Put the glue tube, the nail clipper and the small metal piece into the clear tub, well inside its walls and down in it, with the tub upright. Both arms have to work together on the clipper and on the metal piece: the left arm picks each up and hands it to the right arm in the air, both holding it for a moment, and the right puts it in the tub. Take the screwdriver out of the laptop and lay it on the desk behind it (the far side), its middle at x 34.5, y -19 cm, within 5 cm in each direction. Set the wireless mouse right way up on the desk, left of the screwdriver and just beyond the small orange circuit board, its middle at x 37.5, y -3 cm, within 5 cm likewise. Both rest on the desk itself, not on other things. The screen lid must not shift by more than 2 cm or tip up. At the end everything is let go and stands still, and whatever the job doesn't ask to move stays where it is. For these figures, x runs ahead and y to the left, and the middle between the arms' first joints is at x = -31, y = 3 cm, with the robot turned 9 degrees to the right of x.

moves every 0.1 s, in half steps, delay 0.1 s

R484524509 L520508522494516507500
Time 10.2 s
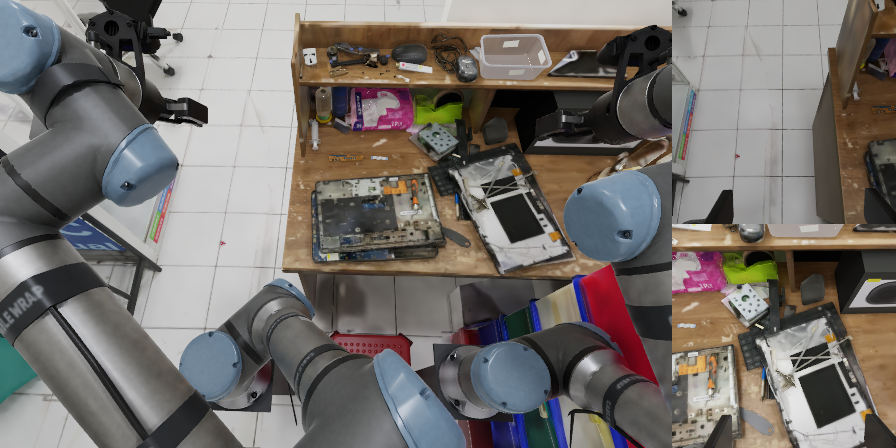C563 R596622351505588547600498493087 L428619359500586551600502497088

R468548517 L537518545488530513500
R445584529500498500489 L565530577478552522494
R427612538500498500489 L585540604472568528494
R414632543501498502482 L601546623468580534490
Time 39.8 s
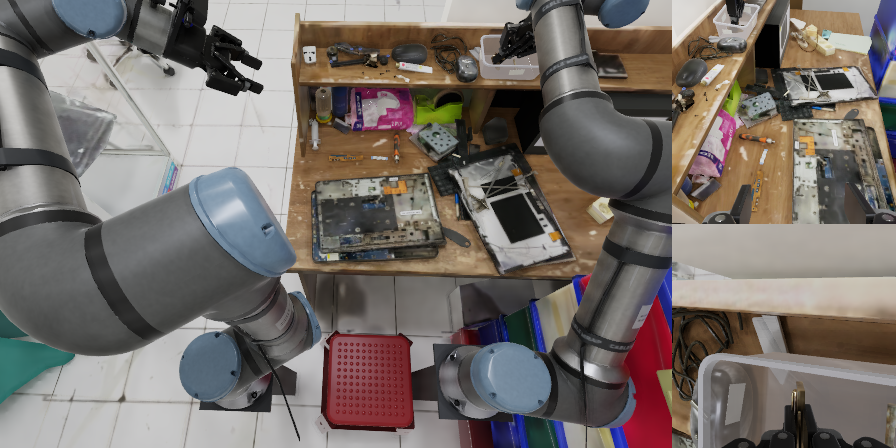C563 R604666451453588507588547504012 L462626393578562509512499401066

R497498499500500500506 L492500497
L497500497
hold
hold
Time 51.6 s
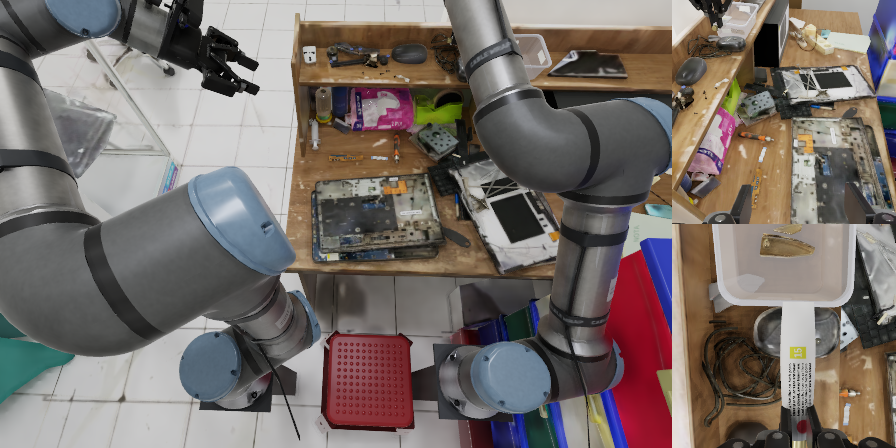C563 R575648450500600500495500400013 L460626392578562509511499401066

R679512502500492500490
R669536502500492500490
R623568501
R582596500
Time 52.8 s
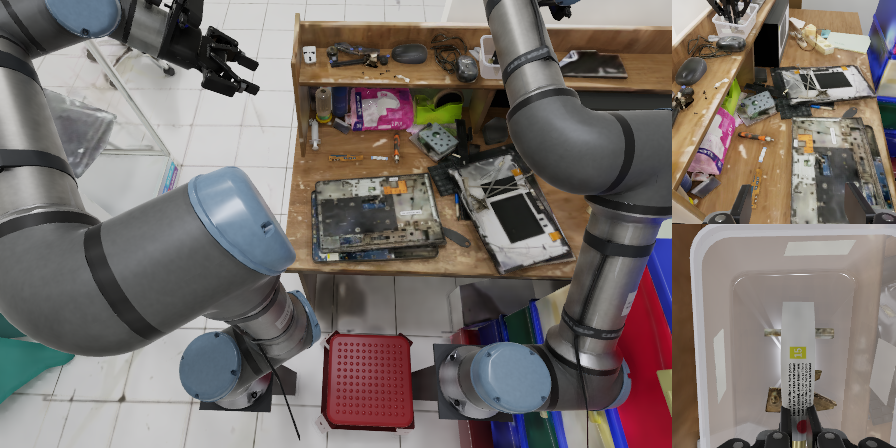C563 R604665450500600500500500400017 L460626392578562509511499401066

R502498499500500500512
hold
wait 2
R500464500
R500430500
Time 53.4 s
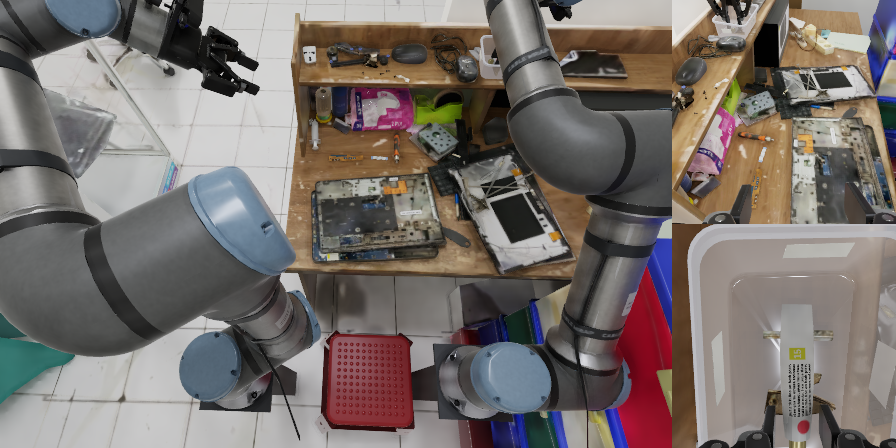C563 R604665450500600500500500400033 L460626392578562509511499401066

R481394501
R462374502
R416402505500500500510
R374434509500500500510
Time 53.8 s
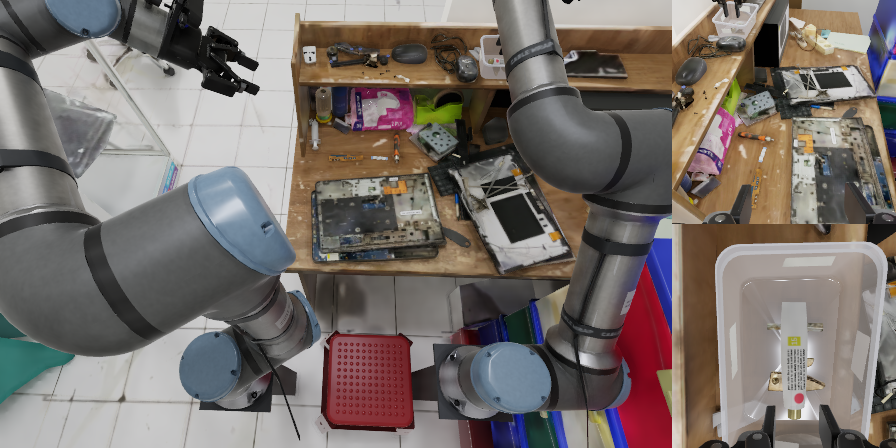C563 R602651450500600500500500400033 L460626392578562509511499401066

R345472510500500500517
R324500512500500500517
R316520513511502500517
R311534513522504500515
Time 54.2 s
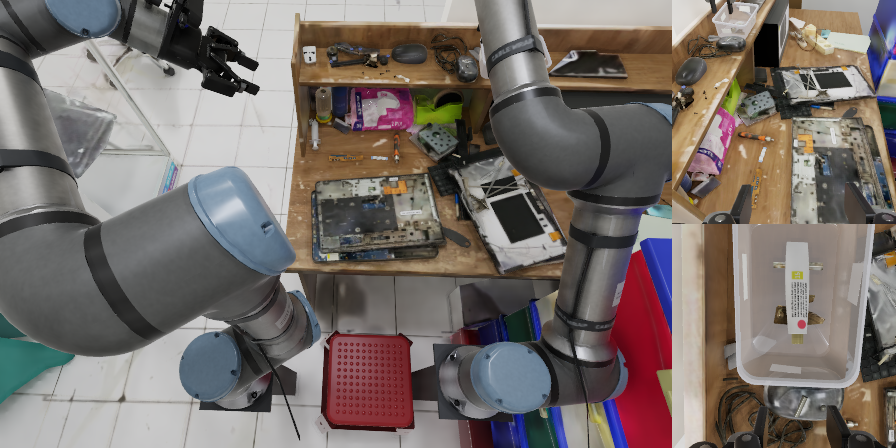C563 R586647451500600500500500400046 L460626392578562509511499401066

R311542513534506499517
R313548512540508499516
R334548510540508499514
R353544509537508500512
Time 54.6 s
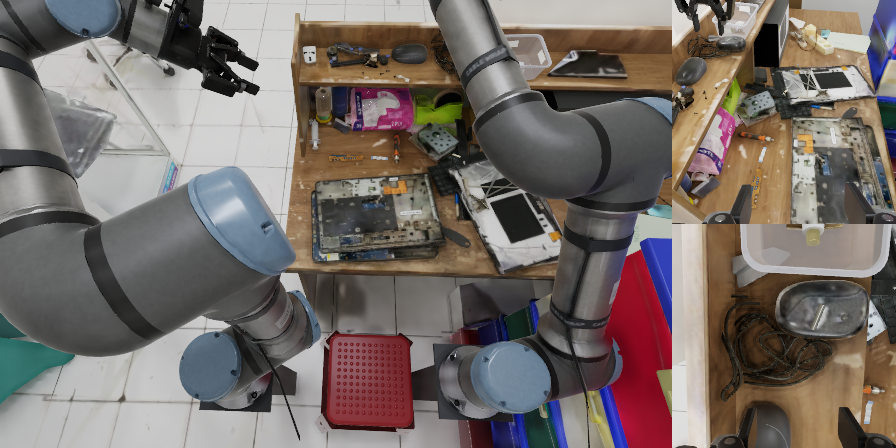C563 R564652453501599512498512401061 L460626392578562509511499401066

R396532505526506500506
R432522503517504500505
R461514500509502501500
R480508499
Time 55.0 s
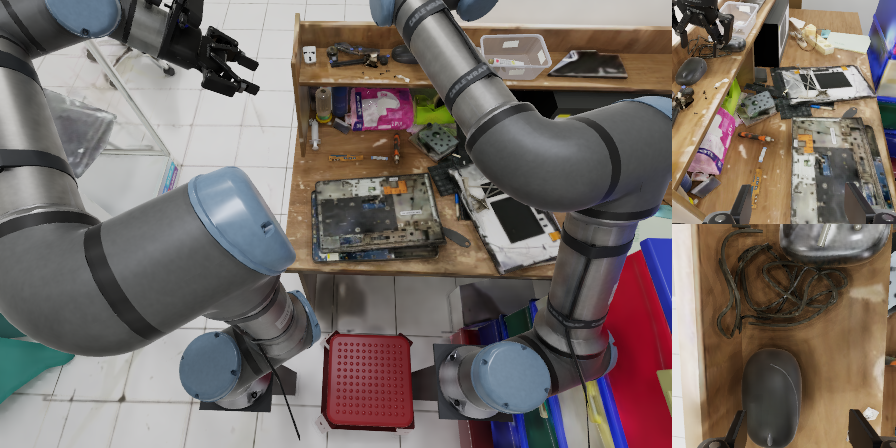C563 R550656454501597524495524403070 L460626392578562509511499401066

R489504500
R494502500
R497502499
hold
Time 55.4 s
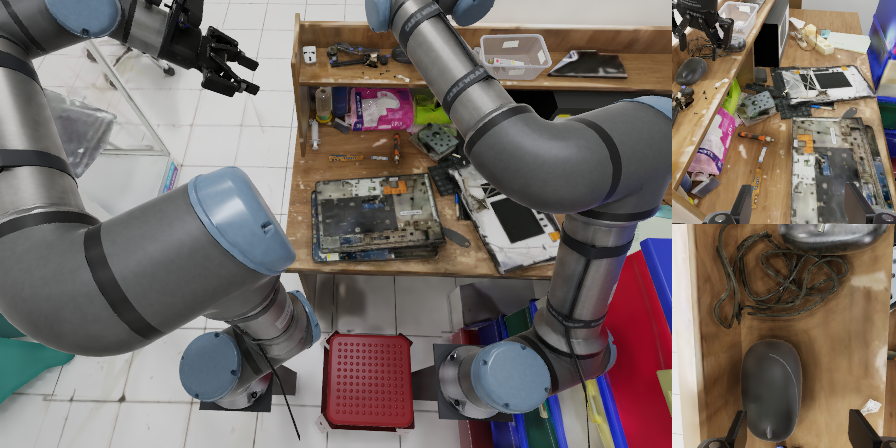C563 R548657454501597526495526403070 L460626392578562509511499401066

hold
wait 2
R501520508
R502540516
R502554521
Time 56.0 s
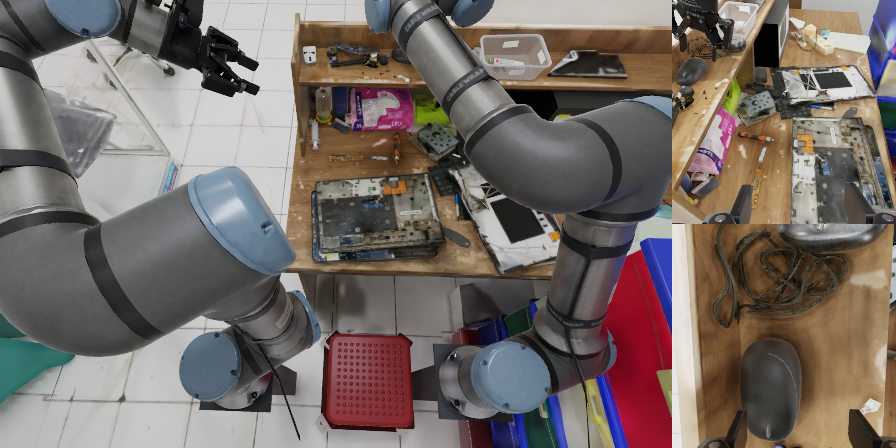C563 R548657454501597526495526404070 L460626392578562509511499401066

R504564520
R502560516
R502556510
R502542506
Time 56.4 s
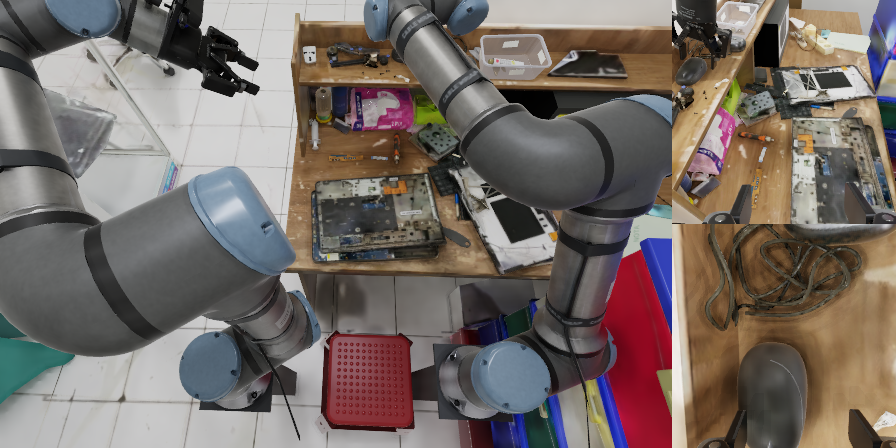C563 R548663456501597526495526404070 L460626392578562509511499401066

R501530504
R501520502
R501514502
R501510502
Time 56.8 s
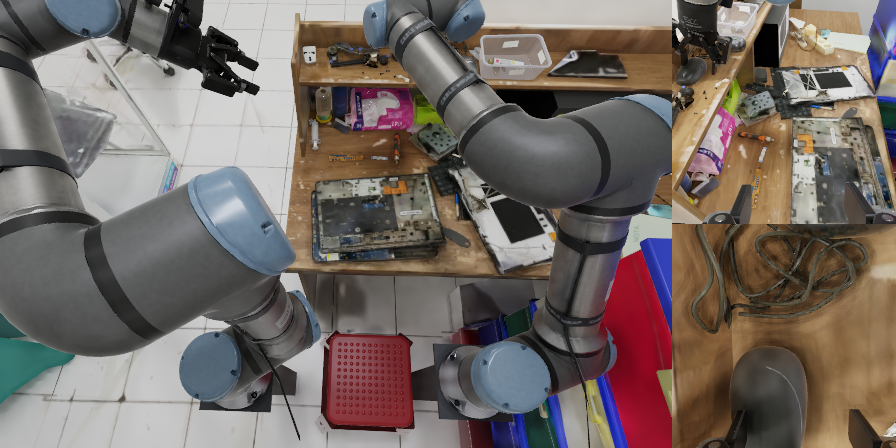C563 R548666457501597526495526404070 L460626392578562509511499401066

R503508501
R503506501
R502506499
R501504497
R501504493
R501504487
R503502480
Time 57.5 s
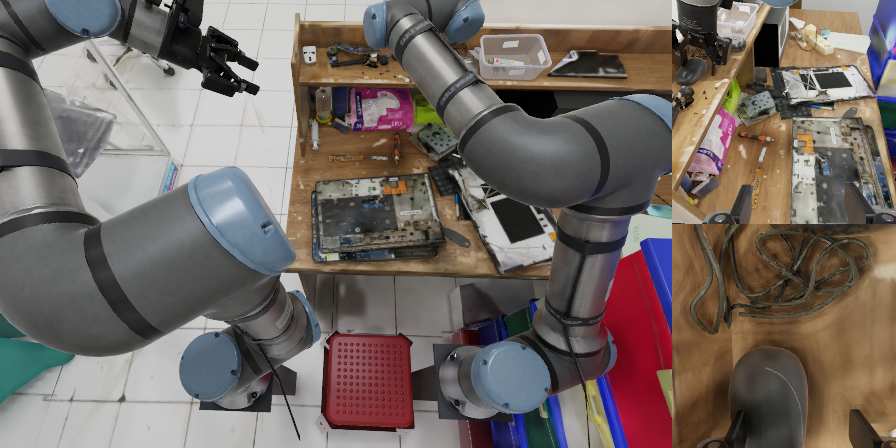C563 R548667457501597526495526404071 L460626392578562509511499401066

R503502475
R502502473
R500502472
R500504472
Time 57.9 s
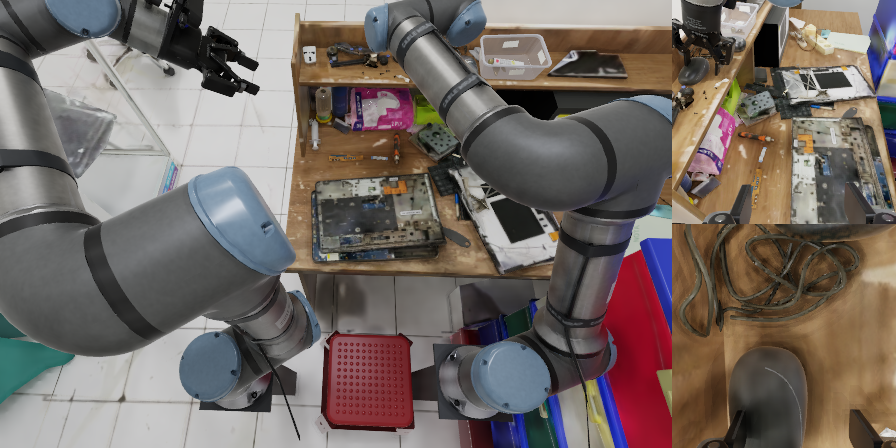C563 R549667455501597526495526404071 L460626392578562509511499401066

R500504472
R500504472
R500504474
R500504474
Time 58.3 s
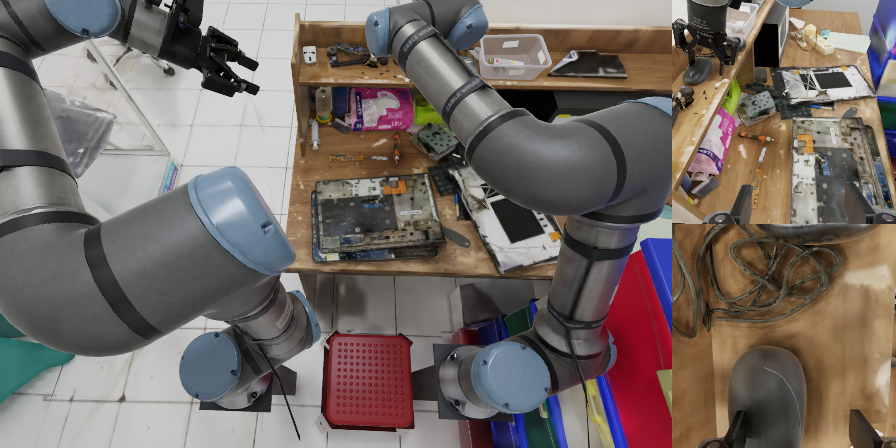C563 R549667452501596526495526404071 L460626392578562509511499401066

R501504480
R500504485
R500504489
R499502492
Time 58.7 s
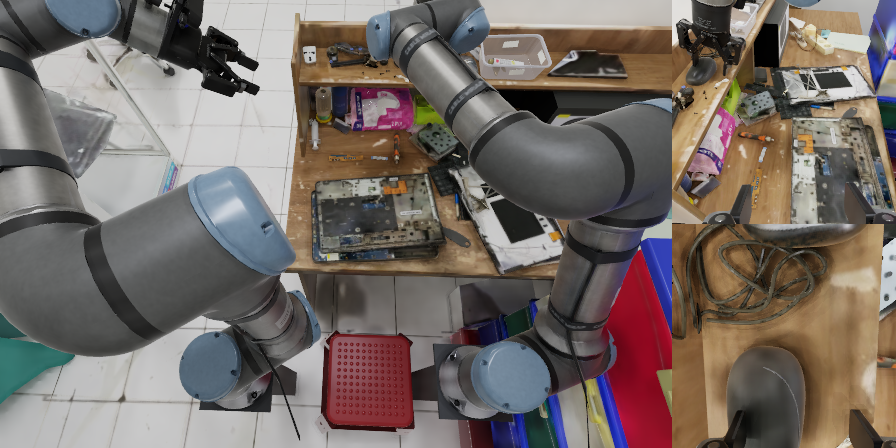C563 R549667450501596526495526404071 L460626392578562509511499401066

R498502494
R498502494
R499502496
R499502496
R499494496
R499486496
R503486512491504499500
R506486530485508500500
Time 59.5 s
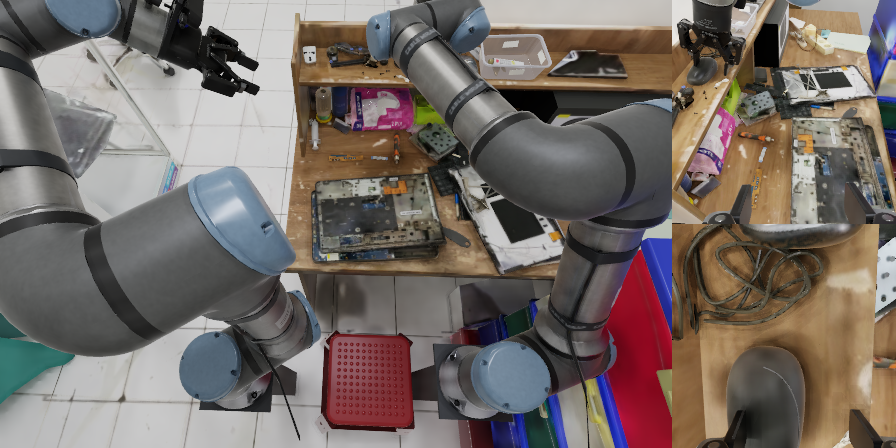C563 R549667450501597525495525403071 L460626392578562509511499401066

R508492542481512501500
R511500545481512501500
R510514535486510501500
R507526523490506502500
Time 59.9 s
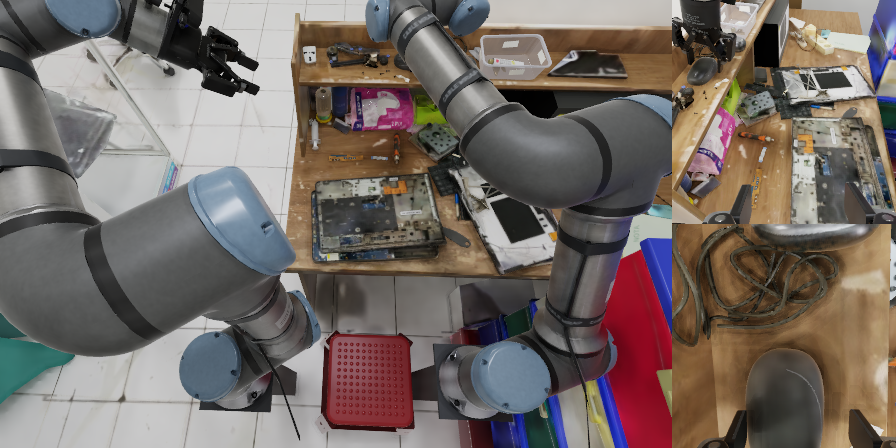C563 R550666454502598519491519402071 L460626392578562509511499401066

R503522514494504500500
R500516506
R501508502498502501460
R501502502500502500460
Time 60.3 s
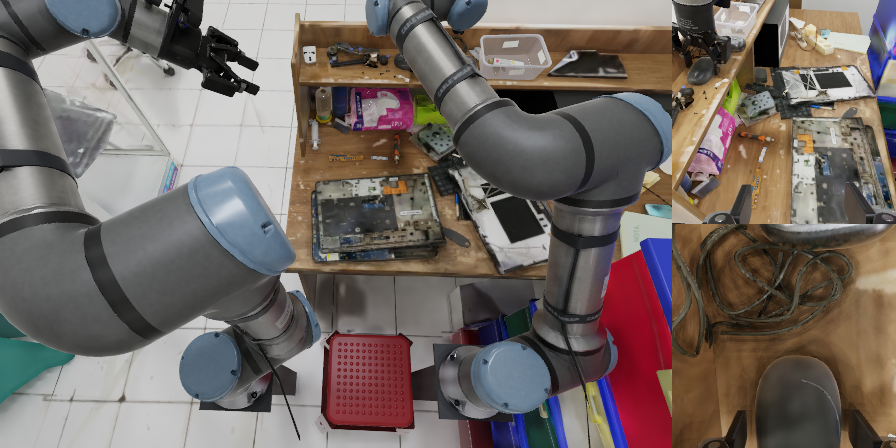C563 R550669456502599515489515402071 L460626392578562509511499401066

R500498500500500500460
hold
R500498500500500500460
R500498500500500500460
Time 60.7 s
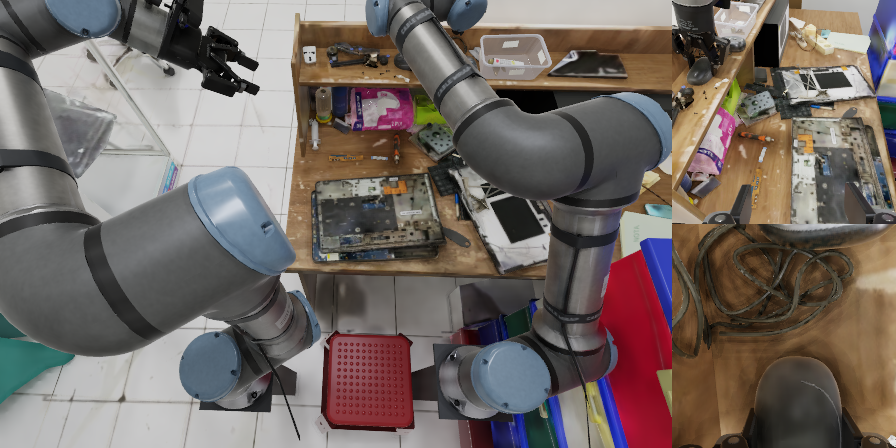C563 R551669456502599515489515402054 L460626392578562509511499401066

R500498500500500500460
R499466492500500500460
R499436481
R481432441500496500490
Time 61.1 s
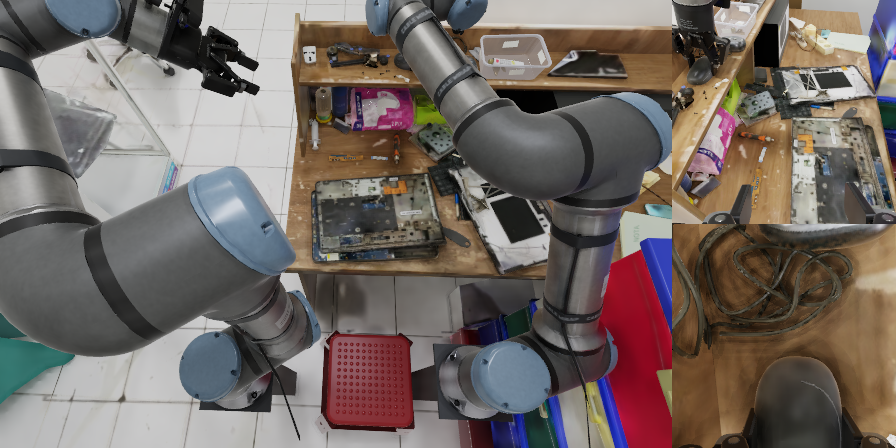C563 R551669456502599515489515402054 L460626392578562509511499401066

R463434403503492501490
R446456369503488501490
R432480346502486499490
R421510344500484500490
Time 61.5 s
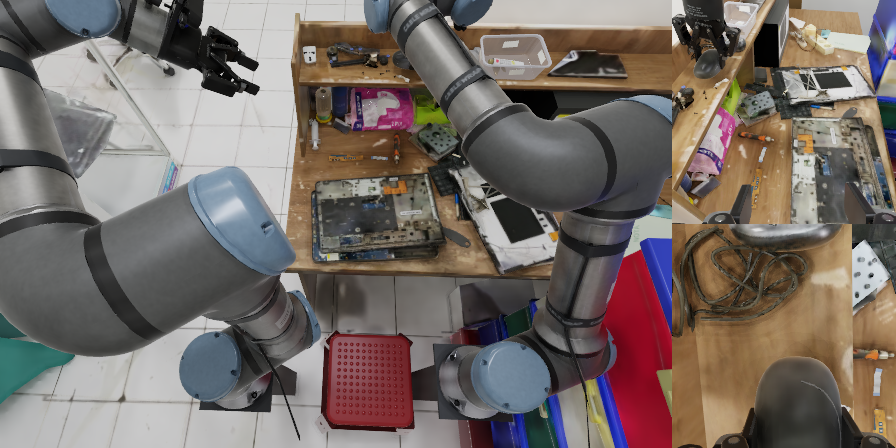C563 R546661444501599515492515401054 L460626392578562509511499401066

R413534347500484500490
R404566368500488500490
R399592387500492500490
R396614412
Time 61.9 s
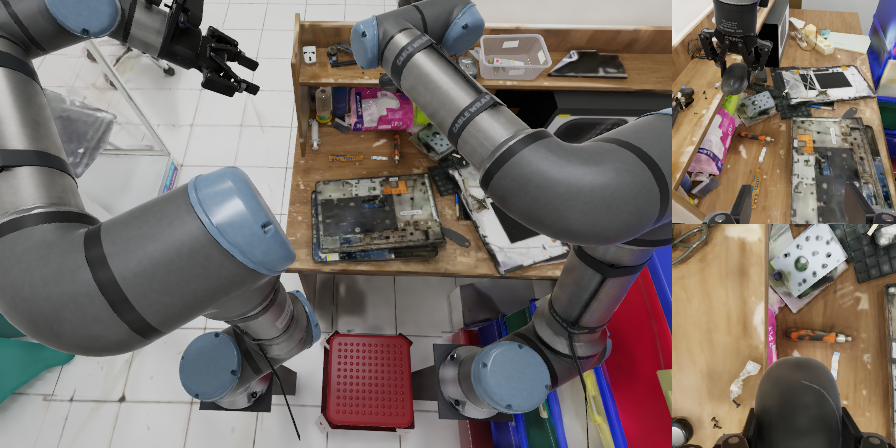C563 R537665428501599515498515401054 L460626392578562509511499401066

R396632434
R396642449
R396648460
R399656478
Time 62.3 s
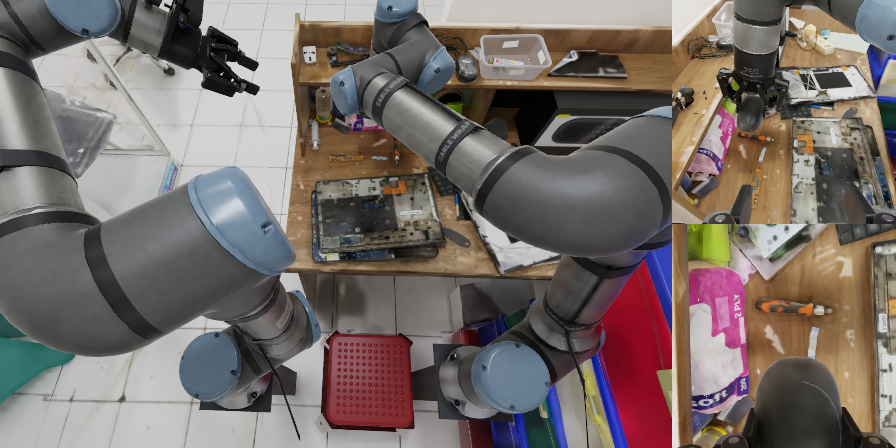C563 R524680420500599515499515401054 L460626392578562509511499401066

R399658495
R407654526
R413650552
R424638573
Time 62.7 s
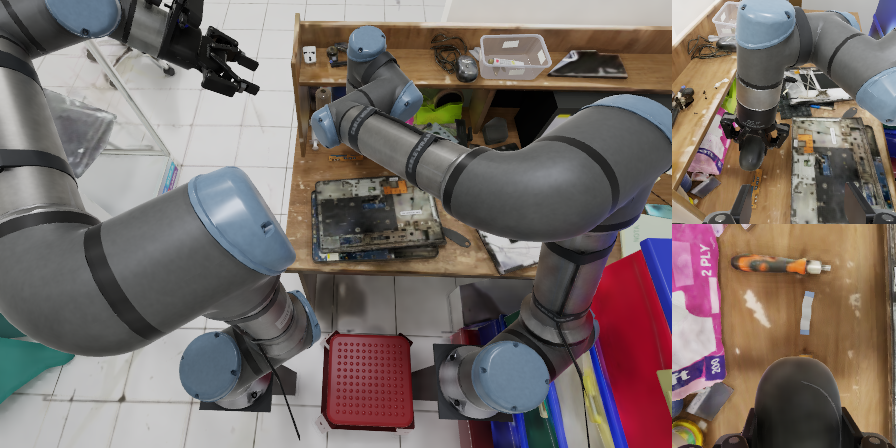C563 R512698419500599515499515401054 L460626392578562509511499401066

R432626589
R449610578
R461598565
R477588546
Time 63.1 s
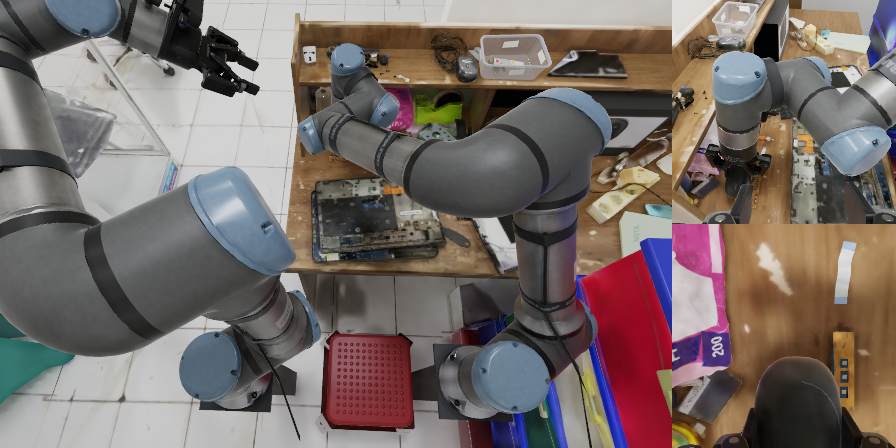C563 R504714428500599515499515401054 L460626392578562509511499401066

R487582531
R493560520
R498540512
R498522505500500500514
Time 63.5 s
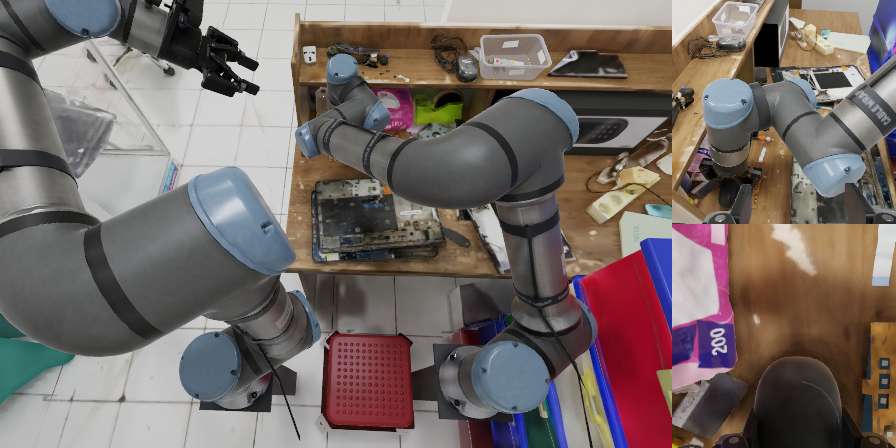C563 R501724433501599515499515401054 L460626392578562509511499401066

R499510503501500502513
R501504502501500502513
R500502500501500502513
R502502499500500500512
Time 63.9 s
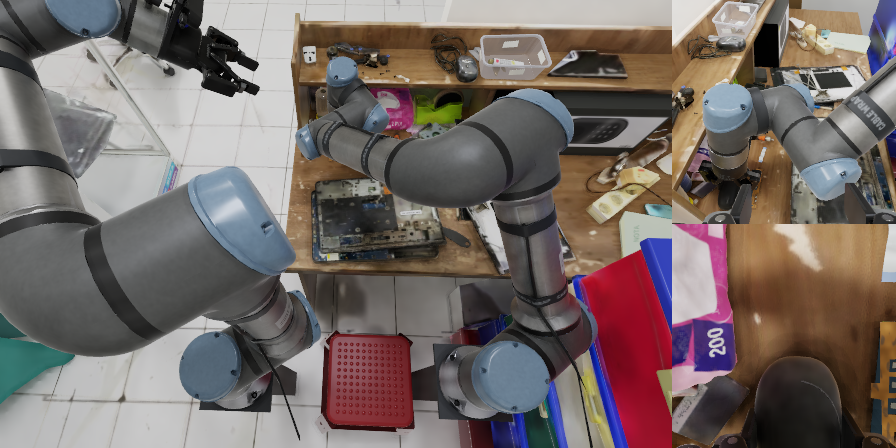C563 R501725434500599515499515401062 L460626392578562509511499401066

hold
hold
R502470495
R503440490
R513406469
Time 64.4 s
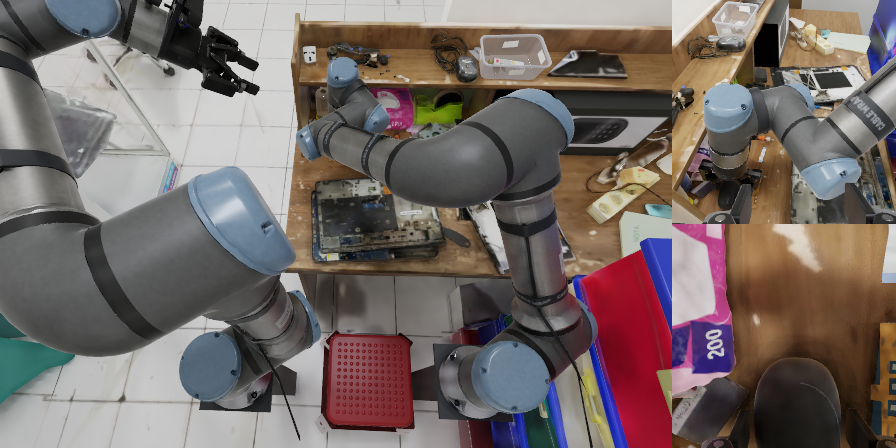C563 R502725433500599515499515401067 L460626392578562509511499401066

R523378450
R537374425
R549374407
R551390406
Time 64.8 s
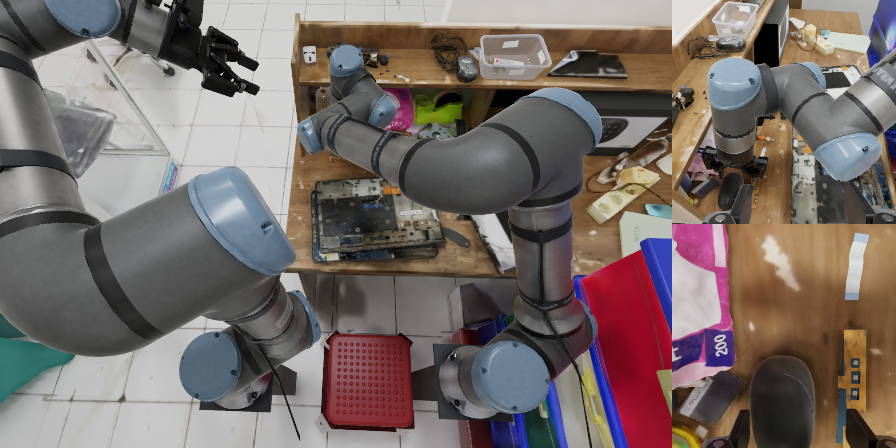C563 R504713428500599515499515401067 L460626392578562509511499401066

R549404412
R535432437
R522456459
R513474478
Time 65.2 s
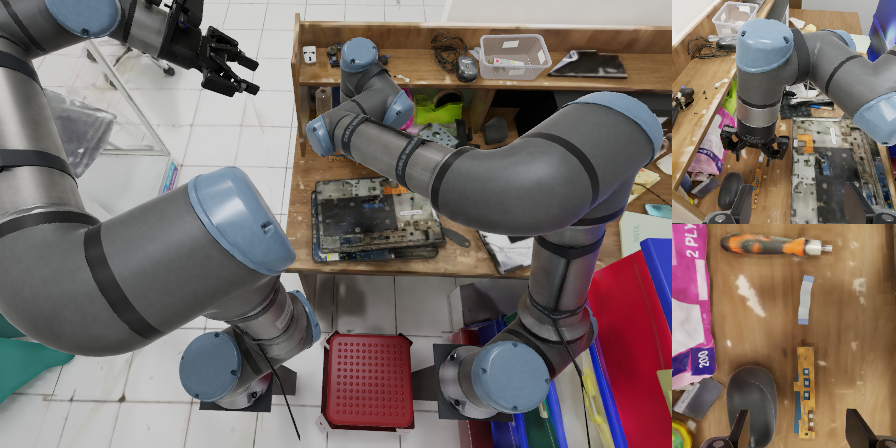C563 R510702418500599515499515401067 L460626392578562509511499401066

R506486489
R500492496
hold
R497500503
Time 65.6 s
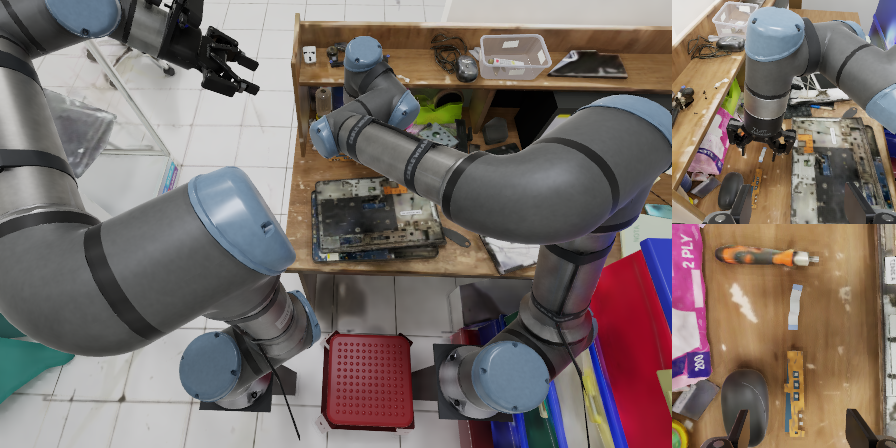C563 R511699415500599515499515401067 L460626392578562509511499401066

R498502505
R498502505
R498502505
R499504503
R501504502
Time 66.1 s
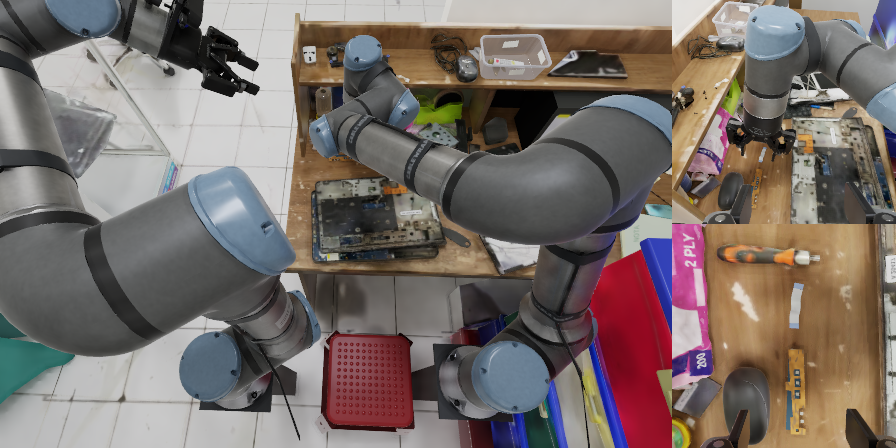C563 R511699415500599515499515401067 L460626392578562509511499401066

hold
hold
hold
hold
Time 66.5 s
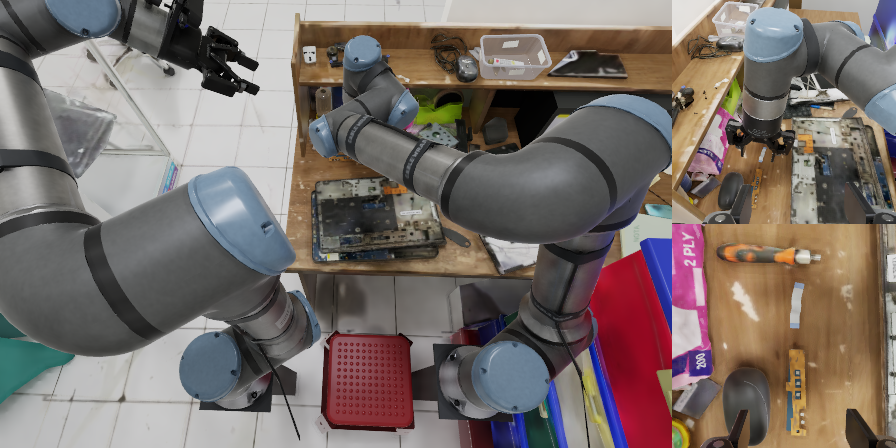C563 R511699416500599515499515401067 L460626392578562509511499401066

hold
hold
hold
hold
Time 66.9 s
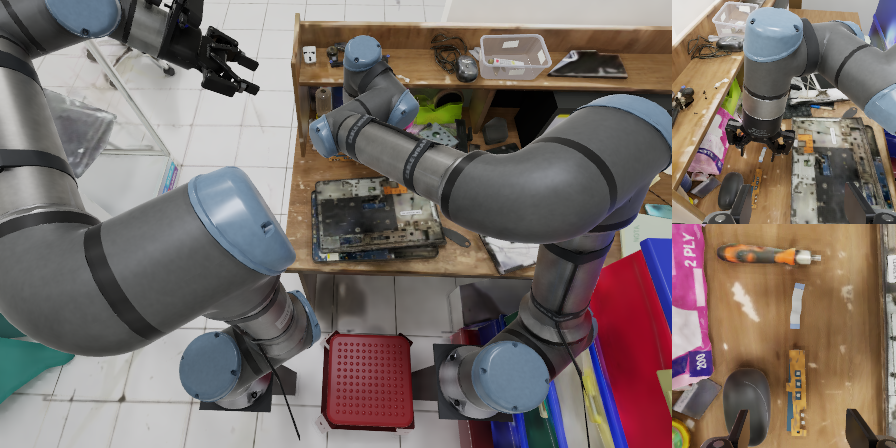C563 R511699416500599515499515401067 L460626392578562509511499401066

hold
hold
hold
hold
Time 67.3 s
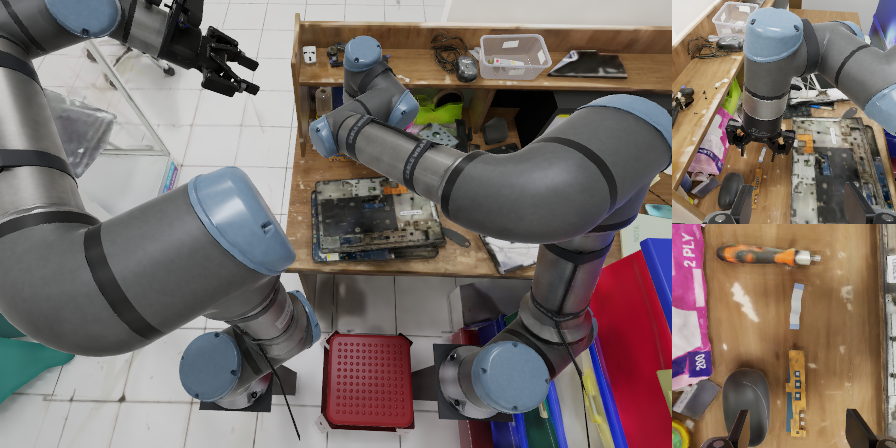C563 R511699416500599515499515401067 L460626392578562509511499401066

hold
hold
hold
